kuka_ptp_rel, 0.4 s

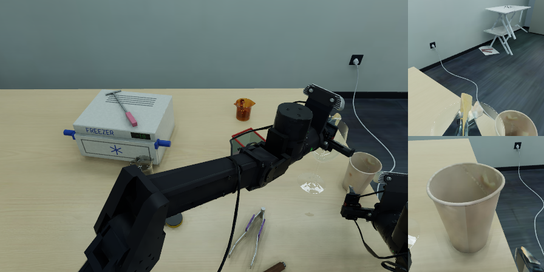R joints -11 98 18 67 -3 0, 388 -366 64, 95 -13 -27, -14 -99 -1, 87. L joints -52 143 125 14 -1 2, 465 -257 219, 64 -76 -9, -77 -64 1, 5. Camera -34 30 605, 76 0 -65, -1 -100 0

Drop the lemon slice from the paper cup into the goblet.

R: GRIP(87.8)
L: PTP_REL {A1 0.05, A2 0.19, A3 -0.06, A4 -0.05, A5 -0.04, A6 0.16}
L: GRIP(24.3)
